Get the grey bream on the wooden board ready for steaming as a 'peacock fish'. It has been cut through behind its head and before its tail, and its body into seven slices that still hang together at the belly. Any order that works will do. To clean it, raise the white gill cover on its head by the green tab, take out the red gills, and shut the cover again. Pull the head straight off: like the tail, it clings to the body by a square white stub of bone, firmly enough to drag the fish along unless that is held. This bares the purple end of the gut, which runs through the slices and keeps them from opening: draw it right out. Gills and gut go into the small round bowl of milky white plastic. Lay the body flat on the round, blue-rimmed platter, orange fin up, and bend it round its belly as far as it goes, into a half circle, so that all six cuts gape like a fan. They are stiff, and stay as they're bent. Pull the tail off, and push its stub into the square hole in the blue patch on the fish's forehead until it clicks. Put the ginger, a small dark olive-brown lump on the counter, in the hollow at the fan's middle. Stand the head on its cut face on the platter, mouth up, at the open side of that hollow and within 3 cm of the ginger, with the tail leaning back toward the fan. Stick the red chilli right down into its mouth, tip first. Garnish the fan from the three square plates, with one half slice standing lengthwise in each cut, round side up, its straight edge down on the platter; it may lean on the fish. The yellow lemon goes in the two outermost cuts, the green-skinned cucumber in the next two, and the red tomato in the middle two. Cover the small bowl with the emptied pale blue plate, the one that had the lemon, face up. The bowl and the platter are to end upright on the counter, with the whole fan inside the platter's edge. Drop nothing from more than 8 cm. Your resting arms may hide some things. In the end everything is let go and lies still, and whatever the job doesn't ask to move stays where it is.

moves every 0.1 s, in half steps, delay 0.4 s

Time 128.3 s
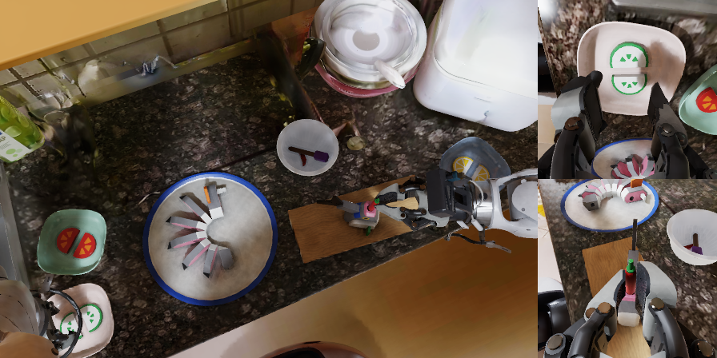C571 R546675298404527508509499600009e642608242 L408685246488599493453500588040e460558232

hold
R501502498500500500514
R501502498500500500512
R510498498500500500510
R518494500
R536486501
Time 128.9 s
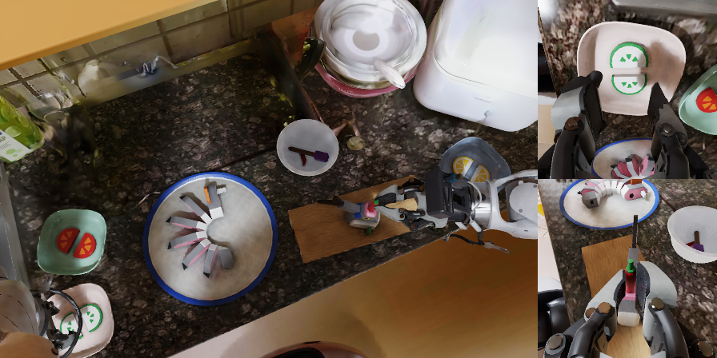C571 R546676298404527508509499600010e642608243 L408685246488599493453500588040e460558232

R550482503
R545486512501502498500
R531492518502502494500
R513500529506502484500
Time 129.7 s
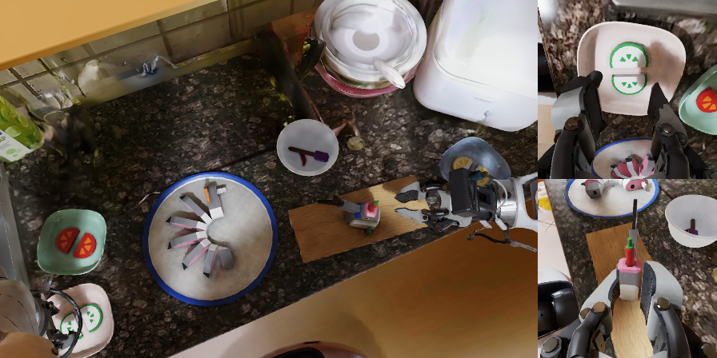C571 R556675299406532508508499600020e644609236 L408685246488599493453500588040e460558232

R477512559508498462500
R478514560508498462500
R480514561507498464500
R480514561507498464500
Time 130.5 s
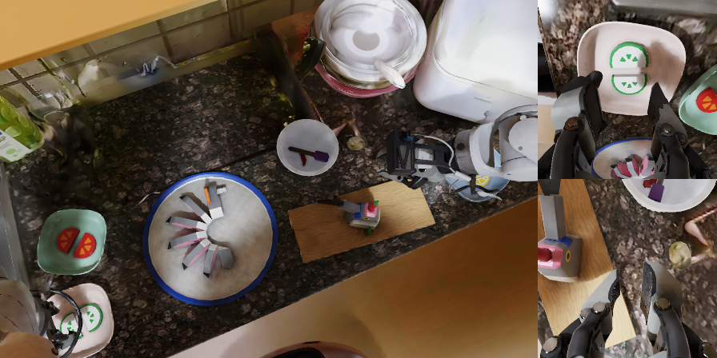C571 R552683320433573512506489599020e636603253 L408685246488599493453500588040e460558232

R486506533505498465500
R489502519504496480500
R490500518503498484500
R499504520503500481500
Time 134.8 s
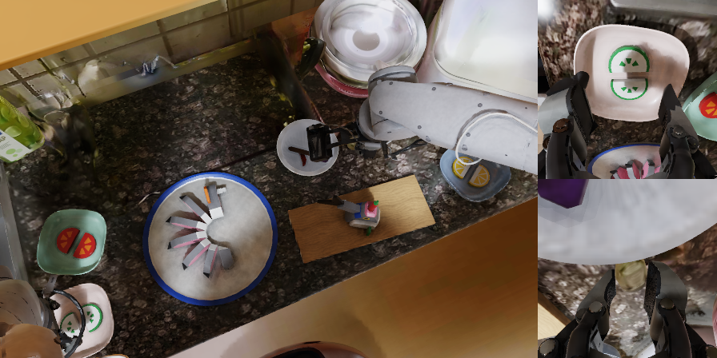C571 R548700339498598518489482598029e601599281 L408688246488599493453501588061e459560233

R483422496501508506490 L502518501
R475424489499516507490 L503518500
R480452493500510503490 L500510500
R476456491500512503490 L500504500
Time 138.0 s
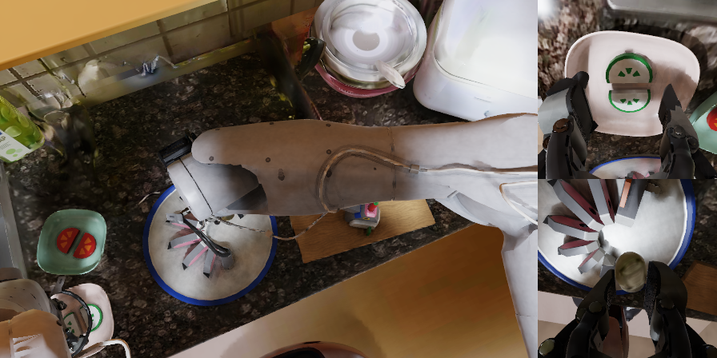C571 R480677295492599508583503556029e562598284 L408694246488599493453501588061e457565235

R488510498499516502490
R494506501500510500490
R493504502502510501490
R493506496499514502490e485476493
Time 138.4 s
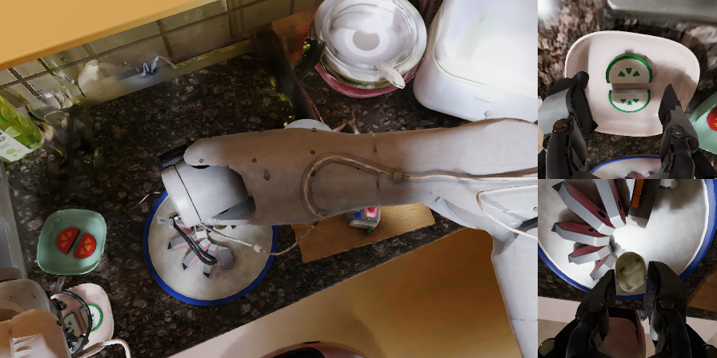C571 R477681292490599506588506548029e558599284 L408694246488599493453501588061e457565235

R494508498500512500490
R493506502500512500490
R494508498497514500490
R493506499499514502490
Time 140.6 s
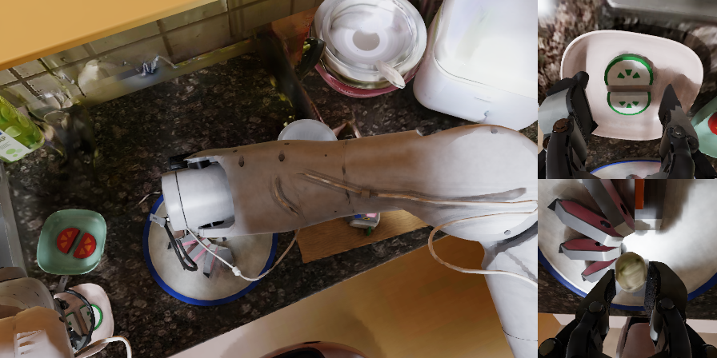C571 R474688289490599504596509527029e550590280 L409696246488599493452501587061e456566236

R502510507 L500510500
R501510506 L500510500
R499512502 L500510500
R500516500e483488489 L501510498
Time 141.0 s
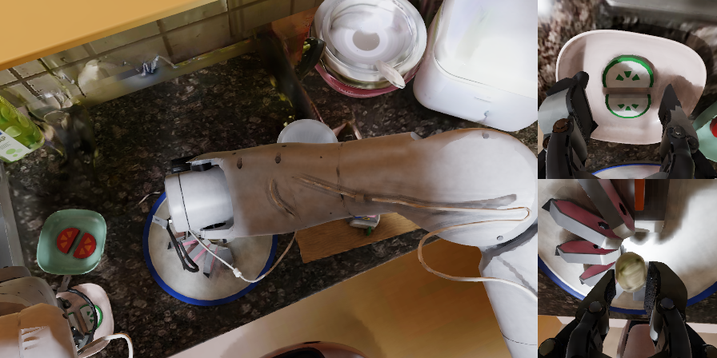C571 R473691289489599503596509527029e548589279 L409697247488599492451501587061e456567237

R498516499e479484485 L500510500
R502510504 L500510500
R500512503 L500510500
R500500500 L500500500
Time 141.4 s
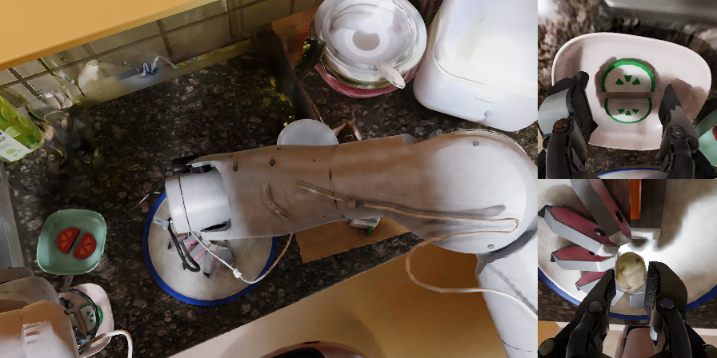C571 R474693289490599504596509527029e546588278 L409699247488599492451501587061e455569237

R500500500 L500500500
hold
hold
hold
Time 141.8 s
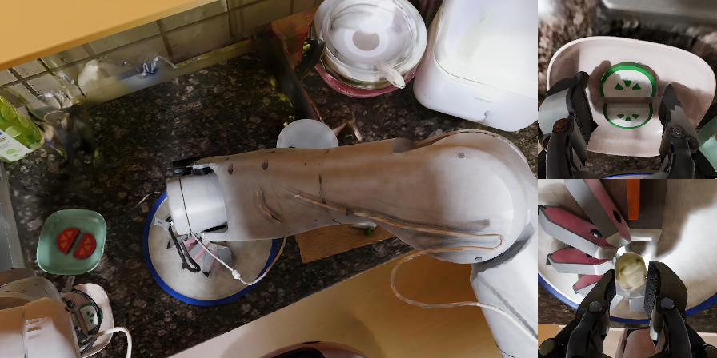C571 R473694290490599504596509527029e543586276 L409701247488599492451501587061e455570238

L500504500
L500506503502498501500
L500504503
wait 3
R500500500500500500514 L503500500500500500460
R500500500500500500508 L503500500500500500460
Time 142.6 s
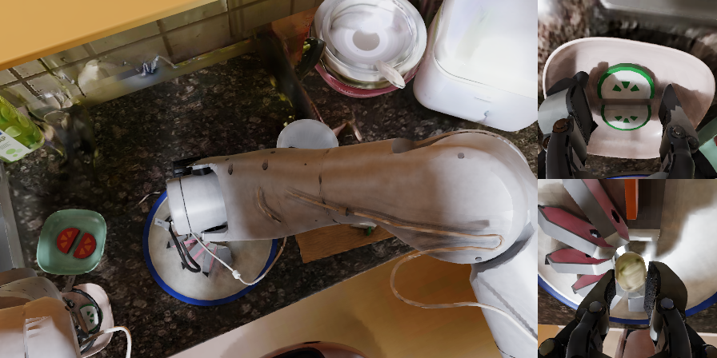C571 R474694290490599505596509527029e543586276 L408702247488599493450500587061e454570238

R500500500500500500507 L500498503501500498460
Re488486490 L500498503501500498460
R500498500e486482488 L500480503500500500460
R502494504 L500464503500500500460
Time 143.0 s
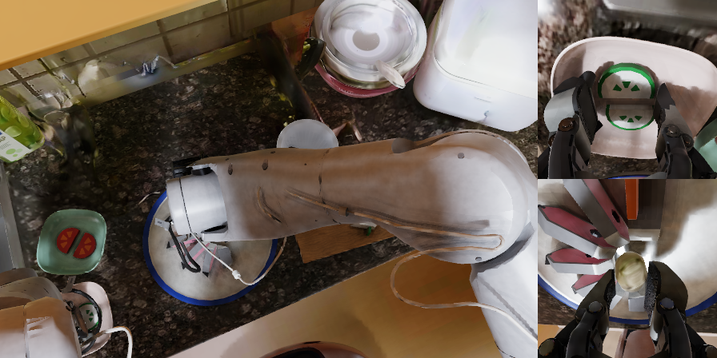C571 R474694290490599505596509527033e543586276 L409701247488599492450500587050e455570238

R502490501 L503452505501498498490
R502486501 L506450508501494498490
R503480500 L510460513504480495490
R502474501 L513472516505468491490
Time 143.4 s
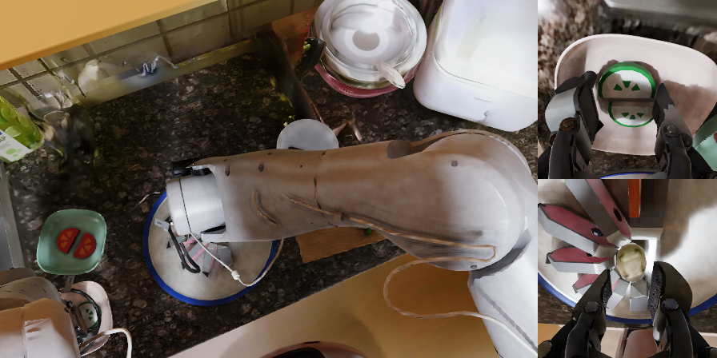C571 R473694289490599504596509527037e542584275 L409701247488599493450501587049e455570238

R502466501e502468488 L516480516503464490490e470476483
R502460501e502462486 L516480521505462491490e469476482
R502458504502500504500 L522482524507462488490
R497460503502500507500 L520482522507464488490
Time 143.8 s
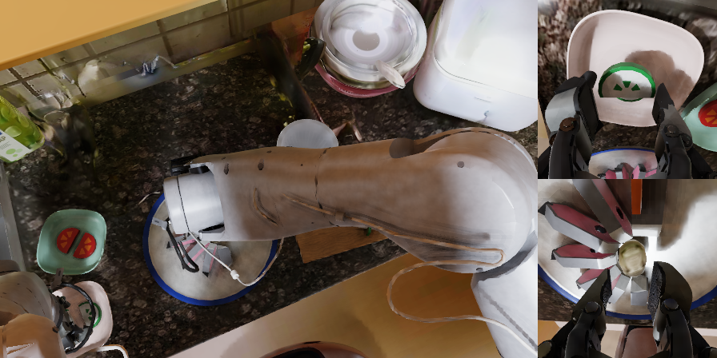C571 R473691290490599505596509528037e542582274 L411692248492599493442501581049e456563234

R496462505503502513500 L519482521505464488490
R495466503502502517500 L519482521503462490490
R496468502502502517500 L518482523506462490490e477482484
R495468503503502518500e534476503 L519482521506464490490e473480480
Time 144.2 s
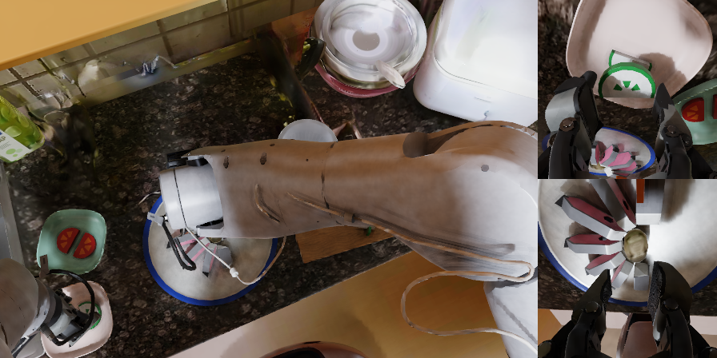C571 R473684290488599504596510528037e543576272 L415689251501600495422504563049e452559232

R493468502502502520500 L520480522505462488490
R496470505502502517500 L522482521505464488490
R496470505502502517500 L519482521500464487490
R495468503503502518500 L520482519497464485490
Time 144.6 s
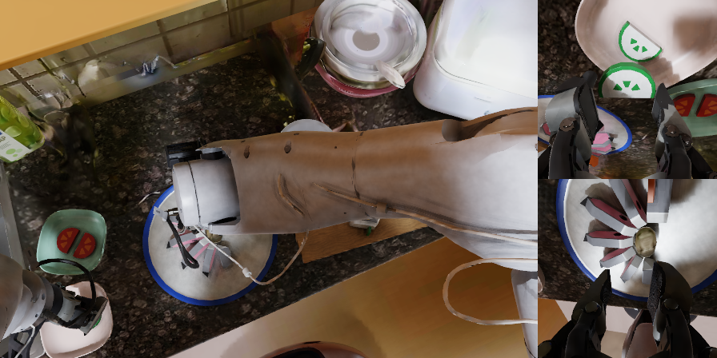C571 R471678290477597506594521527037e549572273 L419686255509600499408509539049e450557230

R495468503502502520500 L522480524497466485490
R493468502500502518500 L522480524494466485490
R495468503502502517500 L519480524494466485490e466494485
R493466502503502518500 L519482524494466485490e463494482
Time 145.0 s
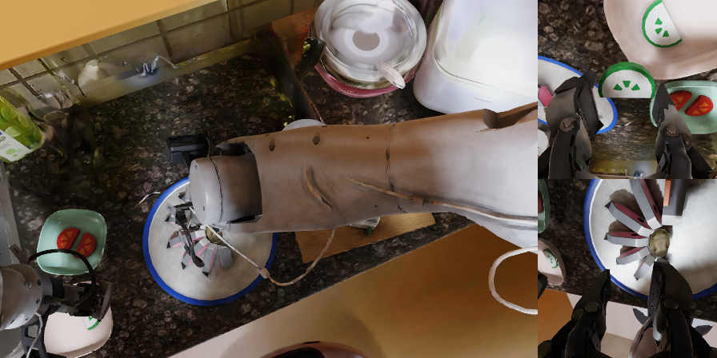C571 R469673290466594507591531527037e555569274 L423683258516599503403516516049e447555228

R493466502502502520500e542506512 L524480525494464482490
R495468503500502518500e542510512 L524480525496466483490
R493472502500502518500 L520480522494466485490
R494474501502502517500 L520480522494466485490
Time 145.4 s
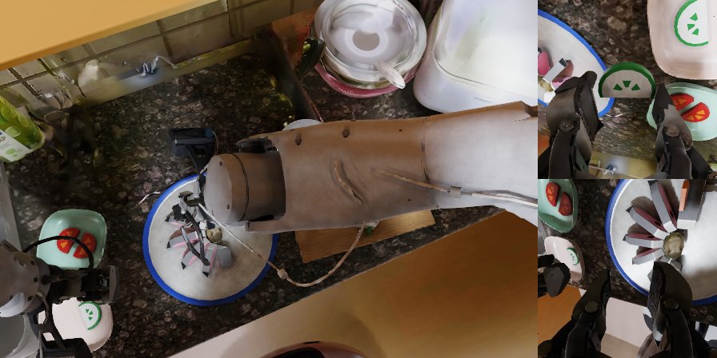C571 R467666291453588509586544526037e563568275 L428680263527596504405527487049e442555226

R494474501500500518500 L521480525494466485490
R495472503502500520500 L522480524494466485490
R496472505503502518500 L521480525496466483490
R497474500502502517500 L520480522494464482490e473498483
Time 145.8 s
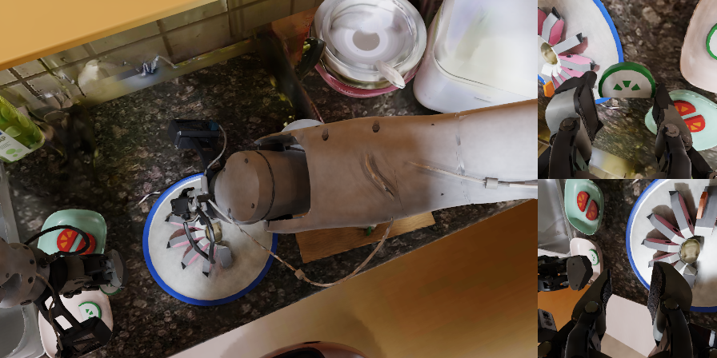C571 R465660292441580511580554526037e570569277 L433677267536593508415536462049e437554223

R496480499500502516500 L520482522493464484490
R497484500500502513500 L522480524494466485490
R498494499501500508500 L520480522491468482490
R498496499501500506500e512516507 L520480519487470481490
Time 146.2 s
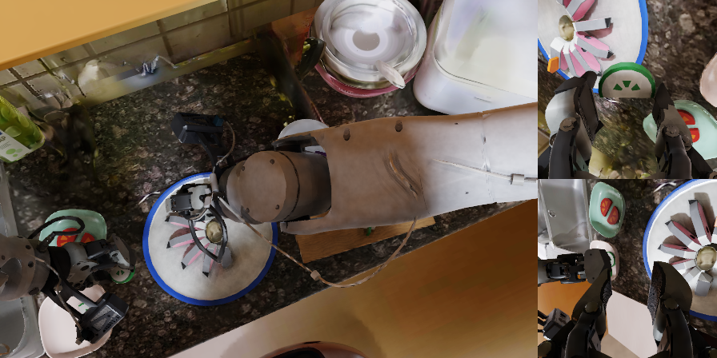C571 R463654292431572512572564527037e575569278 L438674271544589513432542440049e434554221

R497502497e506516508 L519484521487470481490
R495506496 L522484521485472480490e477510494
R493510496 L520484519485472480490e475512492
R490512497 L520484522487470478490
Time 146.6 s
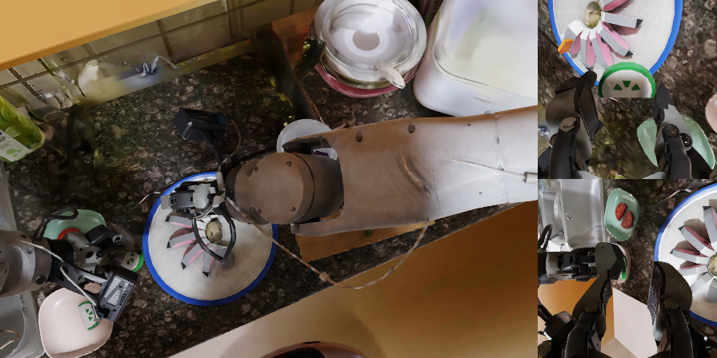C571 R462651292426566513566570527037e578571278 L442670275550584519455544422049e430554219

R490512497 L520486519485470480490
R490512497 L519486518485472480490
R491510498 L517484520485472480490
R493510496 L516486518485472480490
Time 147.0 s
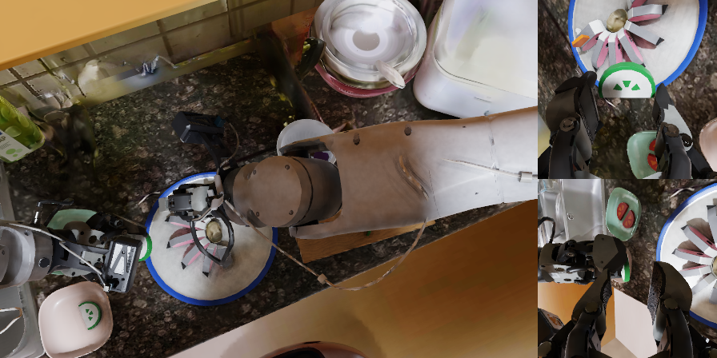C571 R461652291425565513566570527037e578573279 L446667279558579521479539410049e426556218

R493508496 L511490515483474480490
R493508496 L509492511481476479490
R494508498 L508492512480476478490e478518498
R494508498 L508492512480476478490e480518496
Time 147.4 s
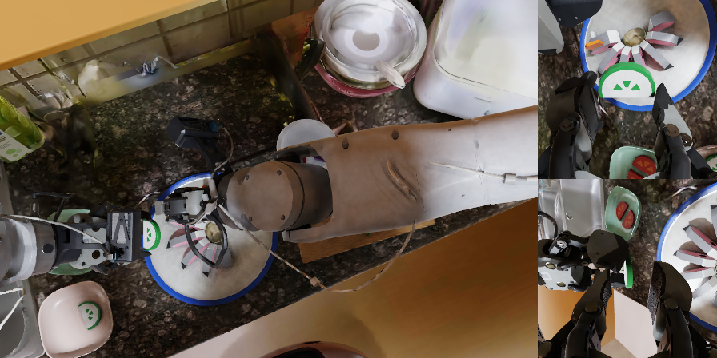C571 R459654291425565513566570527037e575574280 L451664283564572525504529404049e424558218

R494506498 L508492512484476479490
R494506498 L508494509484478482490
R496504499 L505496507487484487490
R496506499 L500500503494494495490
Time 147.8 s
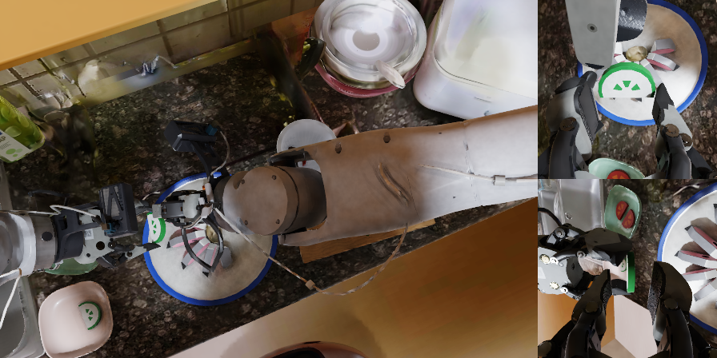C571 R458656290425565513566570527037e574575280 L453662285570566527525512404049e422561218

R494506501
R496508499
R494506498
R496504499
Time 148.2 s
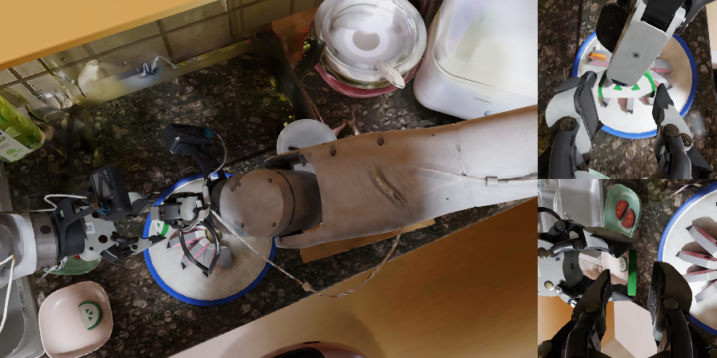C571 R457657289425565513566570527037e573576281 L455661287574560530538499408049e420563219

hold
hold
hold
hold
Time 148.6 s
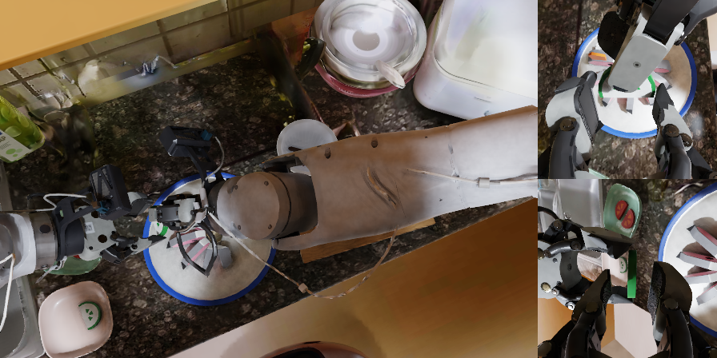C571 R456658289425565513566570527037e571576281 L455661287574560530538499408049e420563219

R503500503499500502463
R507500504499500502463
R509500505500500500476
R504500501500500500493
R503500500501500498493
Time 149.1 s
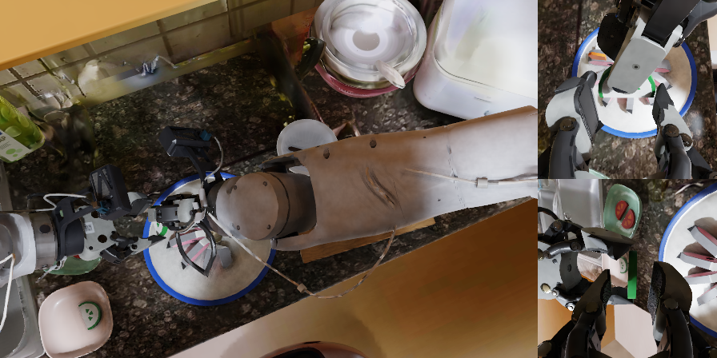C571 R456658289425565513566570527031e571576281 L455661287574560530538499408049e420563219

R503500500501500498493
hold
hold
hold
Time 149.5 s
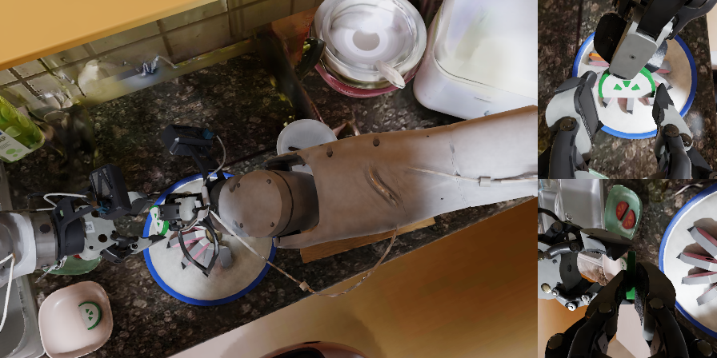C571 R456658290425565513565571527008e572576281 L455660287574560530538499408049e420563219

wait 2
L497500500500500500514
L497500500500500500514
R506496502 L490494497500500500513
R509494502 L487486494
R513488506 L474476491
R519484508 L466472490
R515492513507494495493 L461486494503502505500
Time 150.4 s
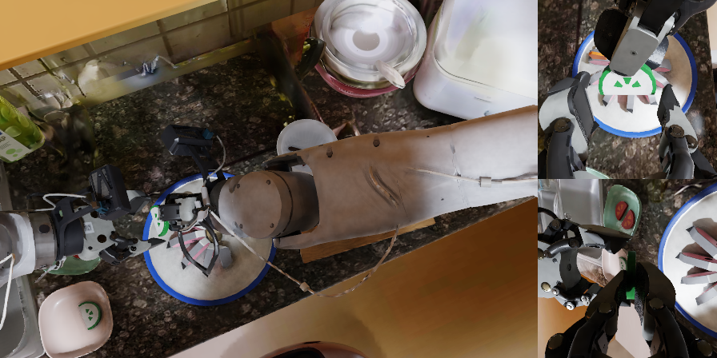C571 R456658290425565513566570527008e572576281 L454661287574561530538499408060e420563218

R508506512512490489493 L463500498504506511500
R498520514517484483493 L460520501504510517500
R493530515519480480493 L455534504506512521500
R492534516519480480493e459500497 L451546503505514522500
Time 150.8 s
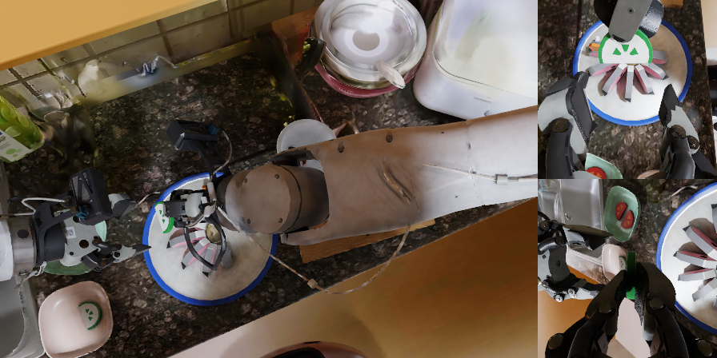C571 R459656291425565513566570528008e574575280 L449658284574561529538499407062e418562216

R493536515519480480493e459504497 L451546503504516524500
R491538514518478479493 L451548503504518524500
R491540514518476479493 L451548503502518523500
R490538515518478479493 L449550502500518521500
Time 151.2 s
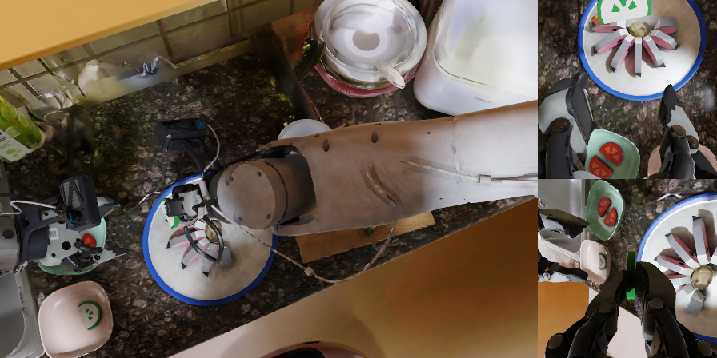C571 R459660293432572512569557544008e569572279 L439663284567570526530506405062e418563217

R491540514517478480493 L449548502500518521500
R491538511517476480493 L452548502500518521500
R493540512515476479493 L455546501500518521500e495534512
R491538514515474479493 L457544501499522523500e501530514
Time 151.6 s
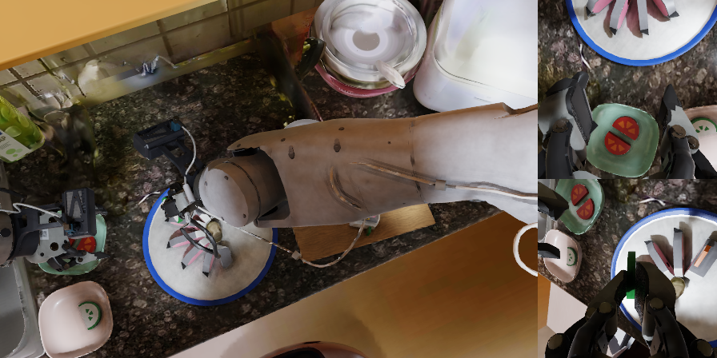C571 R458667297442580513568540561008e560572277 L428673284556580519516512402062e418568221

R491536514515476479493 L463538503499524523500
R495522506509486486493e474518497 L483522504498516514500
R495518503506484487493e478520498 L486518501498512512500
R496520505506480484493 L480520502500514513500
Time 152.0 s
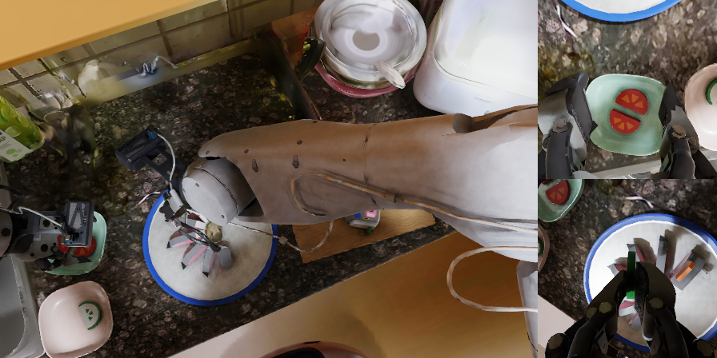C571 R457674299452586513561522576008e550574275 L418682284544589512500513401062e419574224

R496516505507484488493 L486516501499510510500
R497516500504494495493 L490514499498512509500
R498518499 L489514501497514513500
R499516502 L494510501498510509500
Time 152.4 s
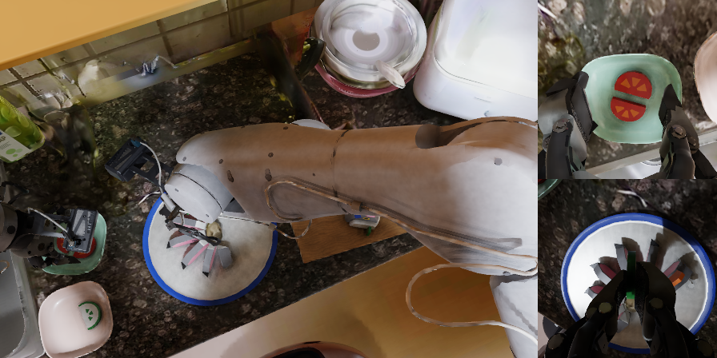C571 R456678301460591513552510585008e544577273 L412687284534594506487511402062e421578227

R500514500e505518509 L496508502498512509500
R500512500e507518511 L492508501497514510500
R500514497 L496510502497514510500
R500514500 L494510501497514510500
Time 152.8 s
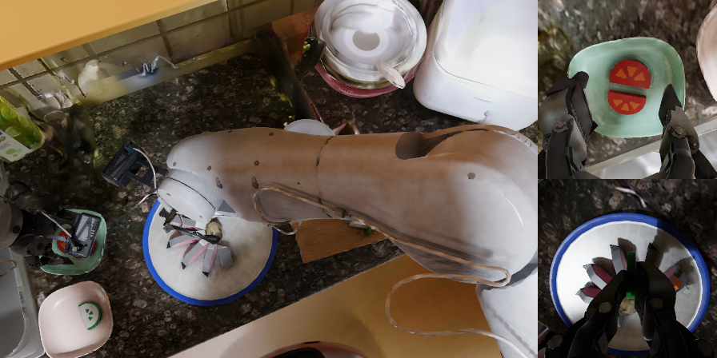C571 R456681301463592514548506587008e541579272 L409690284526596502478508403062e423580230

R499512502 L494510501495514512500
R500514500 L494508501495514512500
R500510500 L499506502498508506500
R500506500
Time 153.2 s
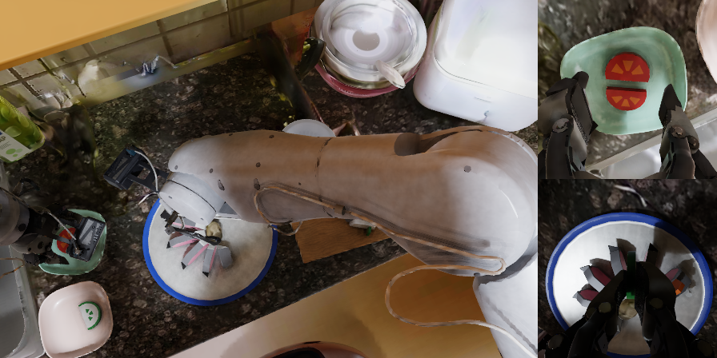C571 R456683301463592514548506588008e541581273 L407692284520598499470505405062e426581231

hold
L504500501
L504500501
hold
